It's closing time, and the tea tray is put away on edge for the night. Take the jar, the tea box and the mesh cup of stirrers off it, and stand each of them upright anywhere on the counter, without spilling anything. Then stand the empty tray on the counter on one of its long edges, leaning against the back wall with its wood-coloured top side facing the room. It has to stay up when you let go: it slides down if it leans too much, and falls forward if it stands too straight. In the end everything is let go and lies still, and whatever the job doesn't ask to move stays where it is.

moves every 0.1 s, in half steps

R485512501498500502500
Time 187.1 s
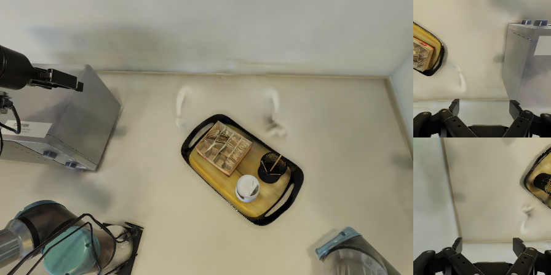C562 R628595306506589545401499515088 L404594343508589544402501518087

R469526501494502501500
R436552504489502502500
R407576504483504502500
R380598506479506503460
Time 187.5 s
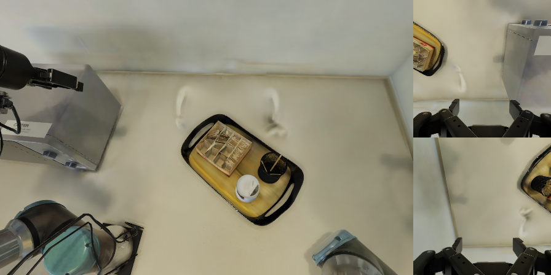C562 R624599307506590543401499516088 L404594343508589544402501518087

R361614506474506504460
R349624507472506506460
R343628506472508506490
R339632507470508506460
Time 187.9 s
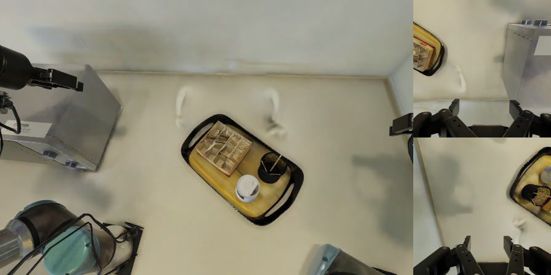C562 R604615308504595531402498519054 L404594343508589544402501518087

R337632506470508504470
R337634506470508504482
R335634504470506504482
R337636504470506504490
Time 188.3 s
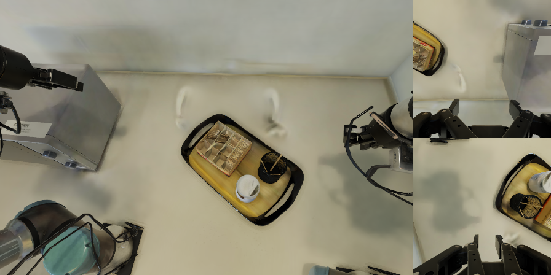C562 R585630309503598519403498522031 L404594343508589544402501518087

R337638504470506506500
R345638504470506506500
R352640504472508504500
R379628501477506503500
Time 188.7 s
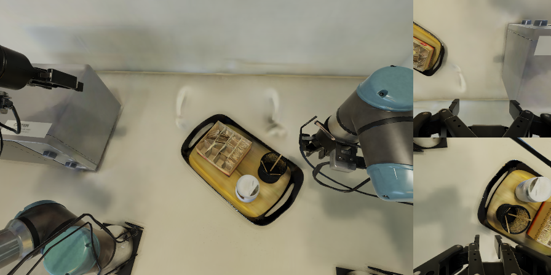C562 R566647310501600507403499525030 L404594343508589544402501518087

R402614500481506502500
R431592499487504501500
R453572500491502502500
R471552500
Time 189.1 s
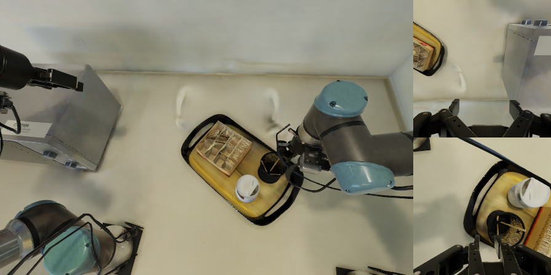C562 R557658310500600501404500527030 L404594343508589544402501518087

R484538498
R490524498
R494514499
R496508499
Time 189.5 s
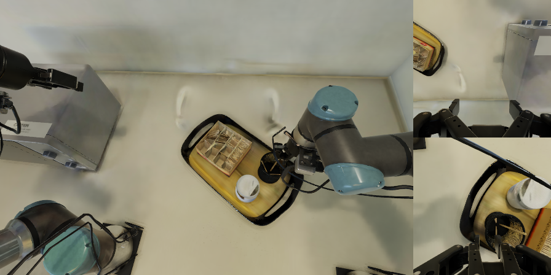C562 R555662310500600500404500527030 L404594343508589544402501518087

R498504500
hold
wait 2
R498522498
R498542498
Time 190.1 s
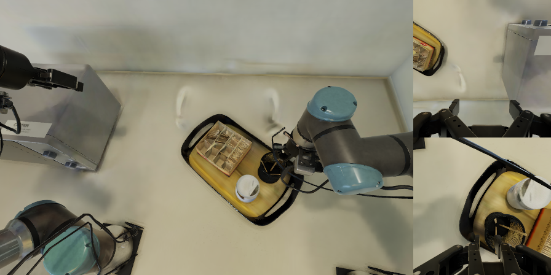C562 R555663310500600500404500527030 L404594343508589544402501518087

R498564500
R498580500
R500576500
R500568500
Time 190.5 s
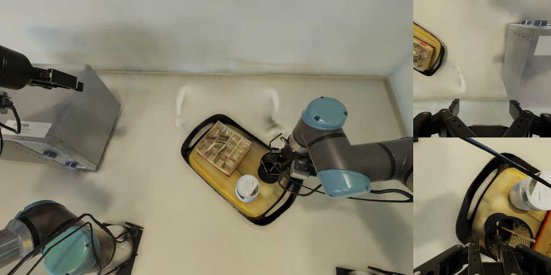C562 R555671310500600500404500527030 L404594343508589544402501518087

R500550500
R500536500
R500522500
R500514500
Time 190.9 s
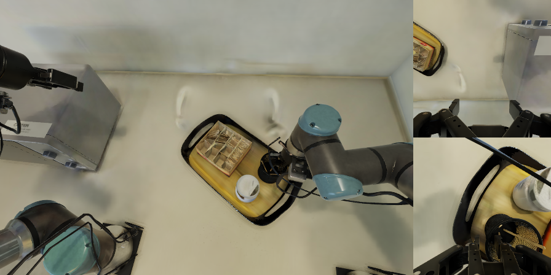C562 R555676310500600500404500527030 L404594343508589544402501518087

R500506500
hold
R500500500500500500470
R500500500500500500470
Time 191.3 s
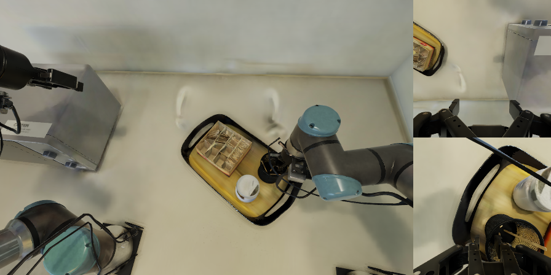C562 R555677310500600500404500527030 L404594343508589544402501518087

R500498500500500500470
hold
R500482500500500500481
R502466500
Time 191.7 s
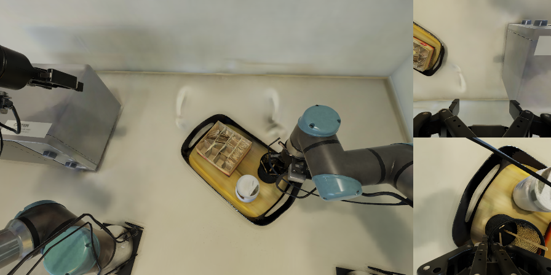C562 R555677310500600500404500527004 L404594343508589544402501518087

R502448500
R502434502
R502436502
R502442502
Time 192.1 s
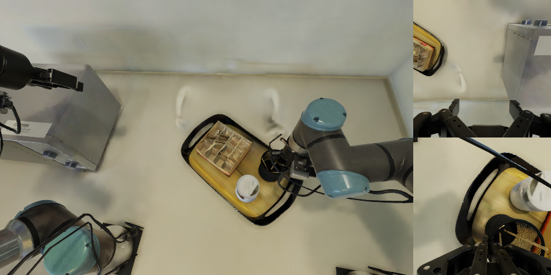C562 R555671309500600500404500527004 L404594343508589544402501518087

R502454502
R502464502
R502476502
R502484502
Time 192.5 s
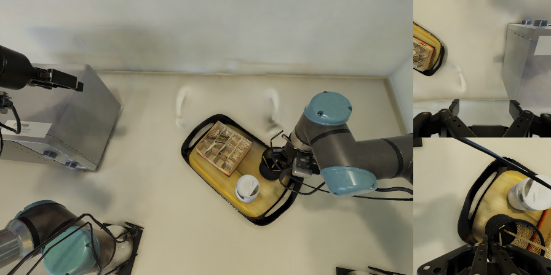C562 R555666309500600500404500527004 L404594343508589544402501518087

R502490502
R502494502
hold
hold
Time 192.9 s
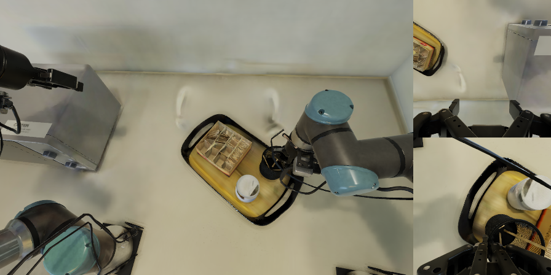C562 R555665310500600500404500527004 L404594343508589544402501518087

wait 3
R513494495
R529488490
R562482481
R591480471
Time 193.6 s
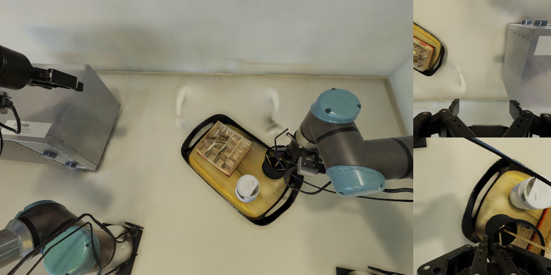C562 R558663309500600500404499527004 L404594343508589544402501518087

R621484464
R645488457
R660494452
R670498448
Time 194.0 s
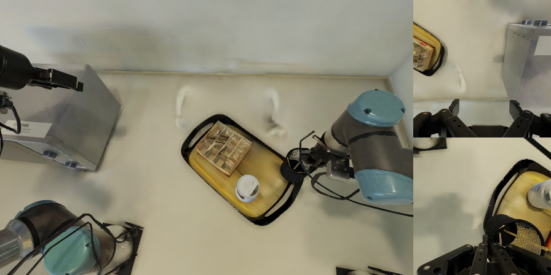C562 R575661305500600500404499527004 L404594343508589544402501518087

R672504446
R674508447
R652538452
R630566458
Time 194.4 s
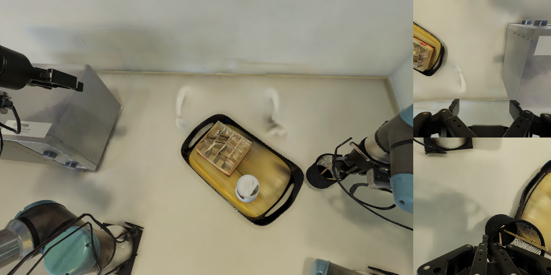C562 R593661300500600500404500527004 L404594343508589544402501518087

R591582469
R558590480
R532578487
R516566491
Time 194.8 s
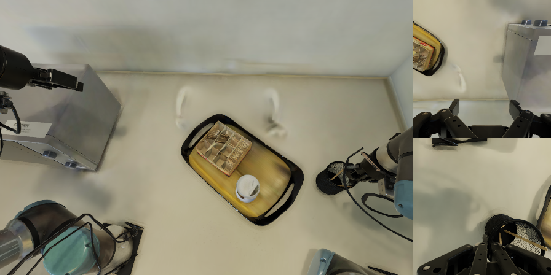C562 R604671297500600500404500527004 L404594343508589544402501518087

R507548495
R503536497
R500524498
R498514498
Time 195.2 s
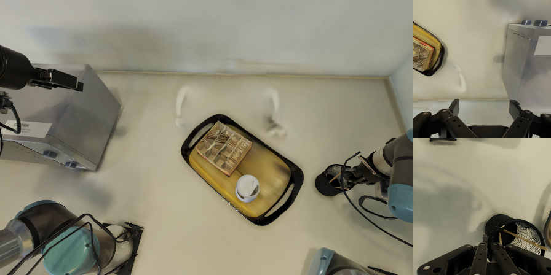C562 R605676296500600500404500527004 L404594343508589544402501518087

R498510498500500500526
R498506498500500500526
R498504498500500500526
R498504498500500500526
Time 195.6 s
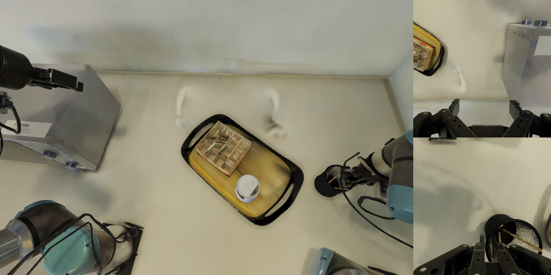C562 R605677296500600500404500527021 L404594343508589544402501518087

R498502498498500500516
hold
hold
hold
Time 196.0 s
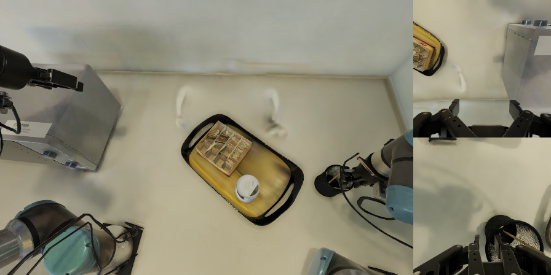C562 R605677296500600500404500527030 L404594343508589544402501518087

hold
hold
R502478502
R502460502
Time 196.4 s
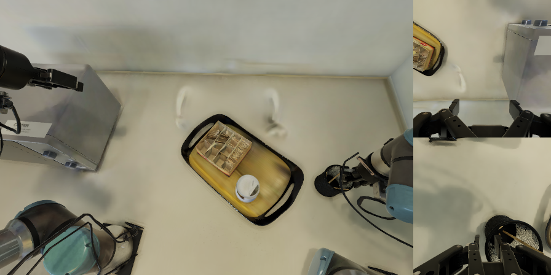C562 R604677296500600499404500527030 L404594343508589544402501518087

R496418501502508500500
R489382502502516500500
R445380500502540500540
R400390498502562500540
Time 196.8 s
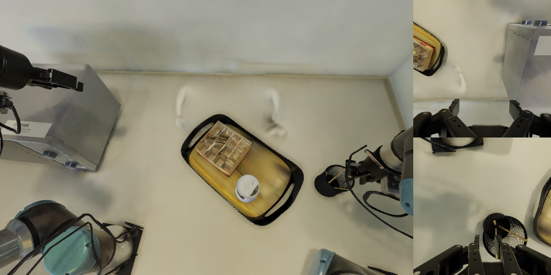C562 R604667296500600500405500531030 L404594343508589544402501518087

R355424496500580500540
R323456495500592500540
R304482495500598500540
R296496495500600500530
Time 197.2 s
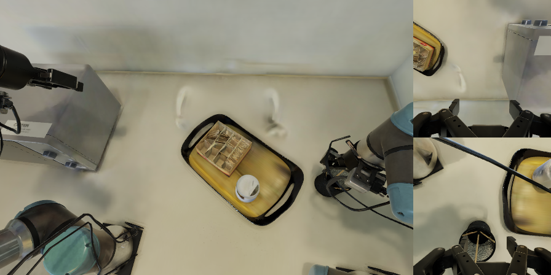C562 R583658296500600500424500565070 L404594343508589544402501518087

R290506494500602500517
R288508495500602500518
R284510496500604500510
R280512496500606500500
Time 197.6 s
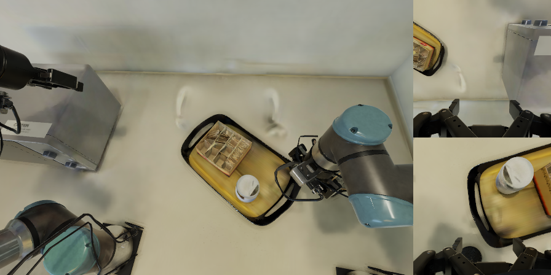C562 R559659296500600499456501590087 L404594343508589544402501518087

R282514494502604500500
R284514494502602500500
R313520495502590500500
R341526495500576500500
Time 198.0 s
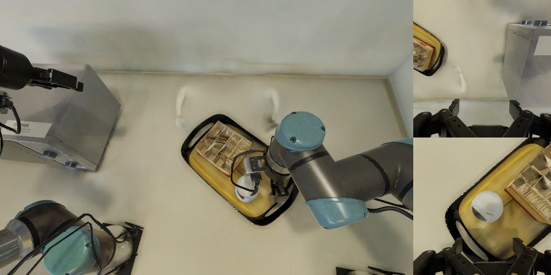C562 R534661295500600500496500600087 L404594343508589544402501518087

R386530497500552500500
R421534497500532500500
R451530497500518500500
R471526500500508500500
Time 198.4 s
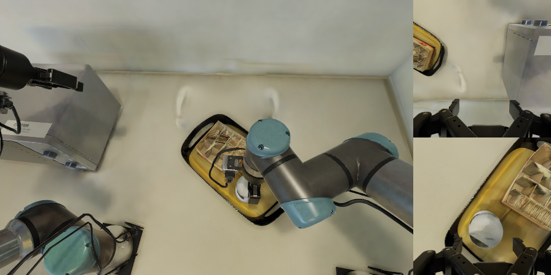C562 R523665295500600500513500599087 L404594343508589544402501518087

R485518501
R494512501
R498506502
hold
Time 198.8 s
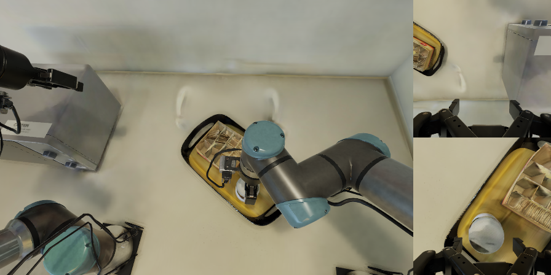C562 R522666295500600500514500599087 L404594343508589544402501518087

hold
hold
R500520498
R500538498
R500558498
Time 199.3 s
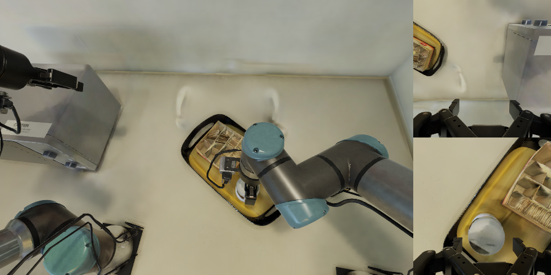C562 R522667295500600500514500599087 L404594343508589544402501518087

R500572498
R500570498
R500564498
R500550500
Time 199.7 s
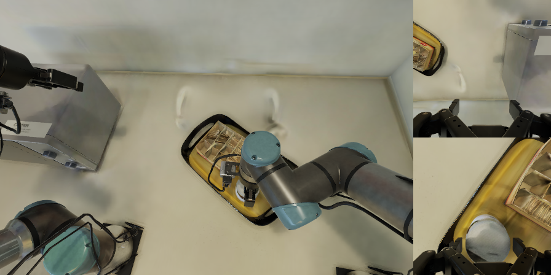C562 R522675295500600500514500599087 L404594343508589544402500518087

R500538500
R500524500
R500514500
R500508500
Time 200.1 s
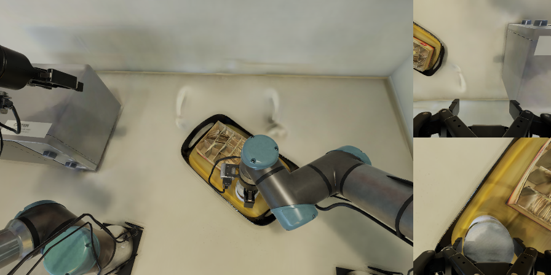C562 R522680295500600500514500599087 L404594343508589544402500518087

hold
R500500500500502500460
R500498500500502500460
R500496500500502500460
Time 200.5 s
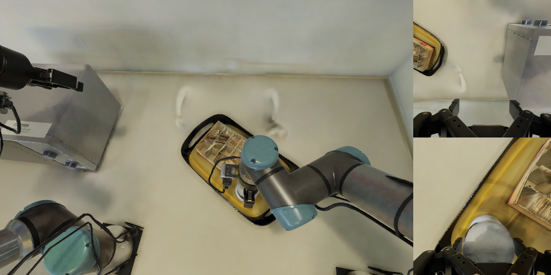C562 R522680295500600500514500599084 L404594343508589544402500518087

R500496500
R500480500500500500460
R500464500500500500460
R500446502502500500460
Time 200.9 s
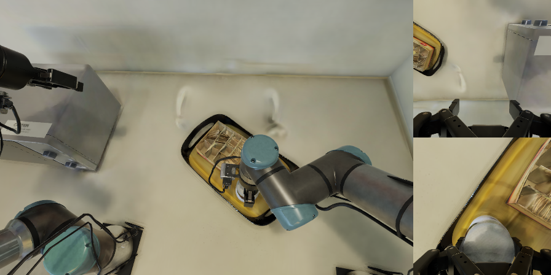C562 R522679295500600499515501599081 L404594343508589544402500518087

R498432502
R498434502
R498440502
R500454500
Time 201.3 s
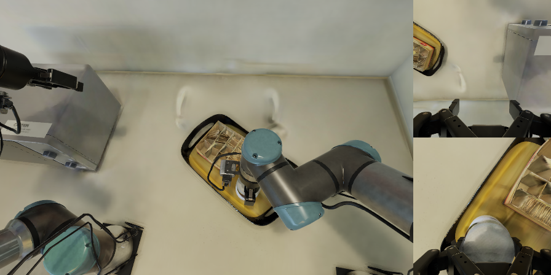C562 R522672295500600500515500599081 L404594343508589544402500518087

R500464500
R500474500
R500482502
R500488502
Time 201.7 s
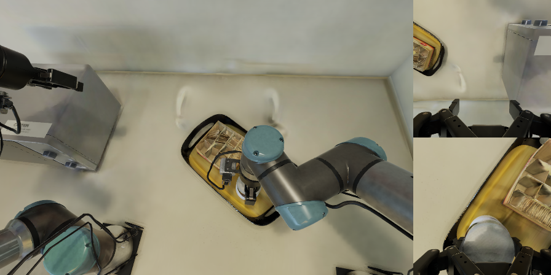C562 R522669294500600500515500599081 L404594343508589544402500518087

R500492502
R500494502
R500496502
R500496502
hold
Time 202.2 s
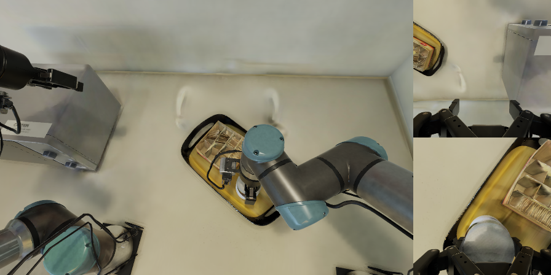C562 R522668295500600500515500599081 L404594343508589544402500518087

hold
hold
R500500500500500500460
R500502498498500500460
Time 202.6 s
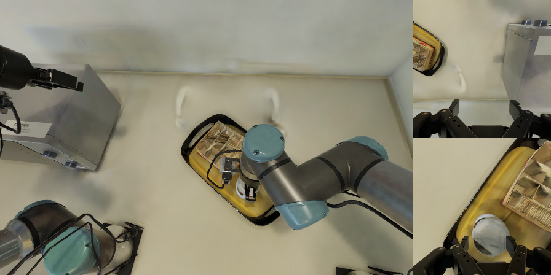C562 R522668295500600500515500599069 L404594343508589544402500518087

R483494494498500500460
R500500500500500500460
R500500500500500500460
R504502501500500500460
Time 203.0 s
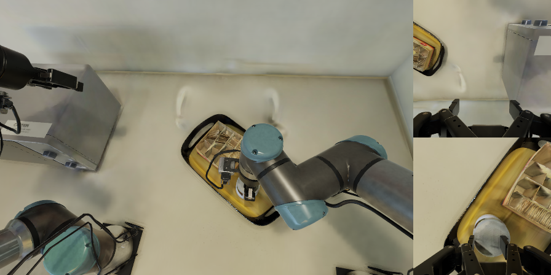C562 R521667295500600500515500599048 L404594343508589544402500518087

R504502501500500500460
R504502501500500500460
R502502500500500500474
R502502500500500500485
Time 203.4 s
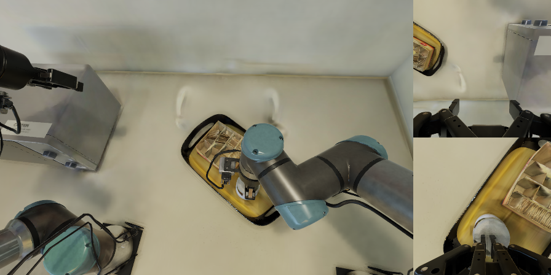C562 R522667295500600500515500599010 L404594343508589544402501518087

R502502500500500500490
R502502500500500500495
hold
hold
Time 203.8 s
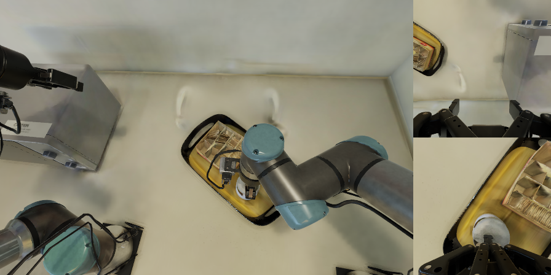C562 R522668295500600500515500599000 L404594343508589544402501518087

hold
hold
R501496504500506500540
R504494509500512500540
R505492513500514500540
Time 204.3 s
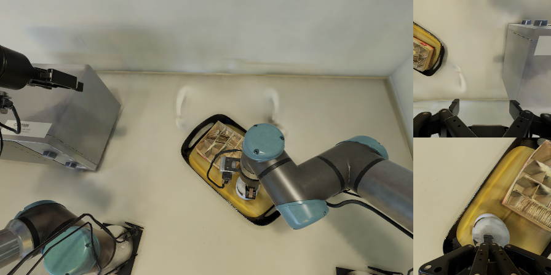C562 R522668295500600500516500599006 L404594343508589544402501518087

R505492515500516500540
R505492513500514500540
R504494511500512500540
R503496507500508500540
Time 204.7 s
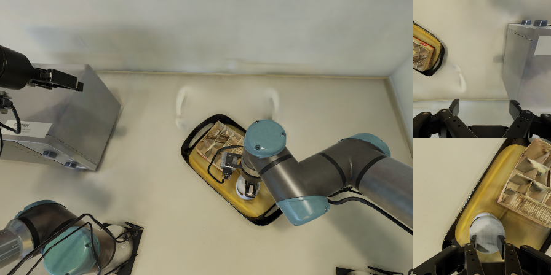C562 R523667297500600500521500598041 L404594343508589544402501518087

R501498504500504500540
R502500502500502500540
R500500502500502500526
R500500502500500500512
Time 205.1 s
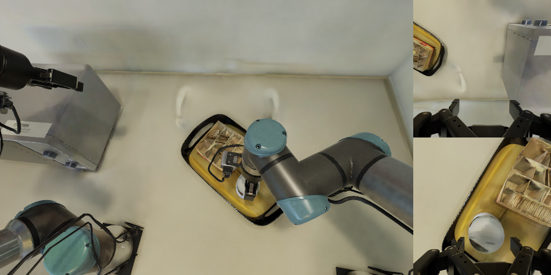C562 R523667297500600500523500597083 L404594343508589544402501518087

R500500502500500500507
hold
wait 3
R498518500
R498536500
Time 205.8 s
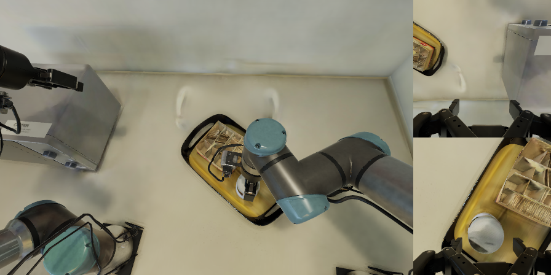C562 R523667297500600500523500597088 L404594343508589544402501518087

R498556498
R499572496
R499570496
R499566496
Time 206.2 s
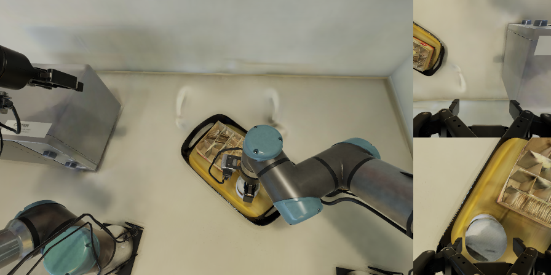C562 R523674298500600501523499597088 L404594343508589544402501518087

R499552496
R501540496
R501526496
R501516496
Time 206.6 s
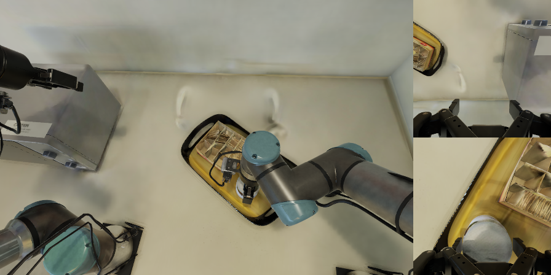C562 R523679298500600501523499597088 L404594343508589544402501518087

R500508498
R500504498
R500502498498500500460
R500500498498500500460
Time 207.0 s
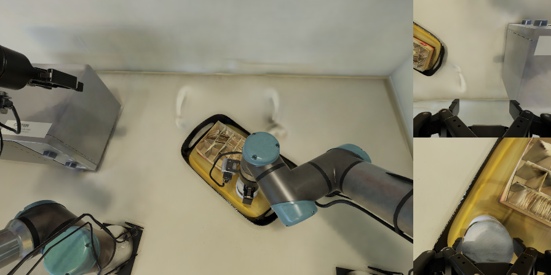C562 R523680297500600500523500597088 L404594343508589544402501518087

R500498498500500500460
R498496498
R498480500500500502460
R498464500500500502460
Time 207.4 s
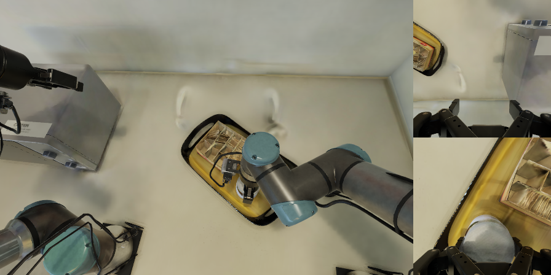C562 R523680297500600500523500597081 L404594343508589544402501518087

R498446502500500502460
R499432504
R499436504
R499442504
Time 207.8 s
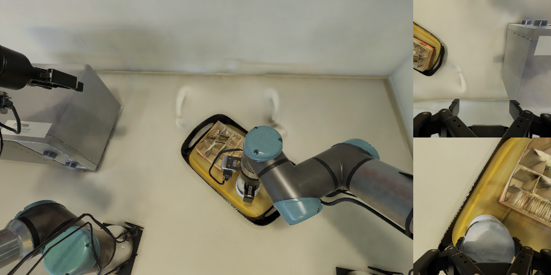C562 R523673297500600499523501597081 L404594343508589544402501518087

R500454502
R500464502
R500474502
R500482502
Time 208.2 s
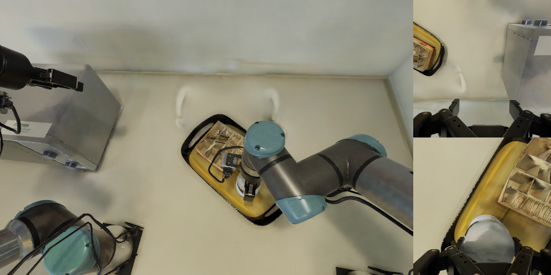C562 R523669297500600499523501597081 L404594343508589544402501518087

R499488504
R499492504
R499494504
R500496502
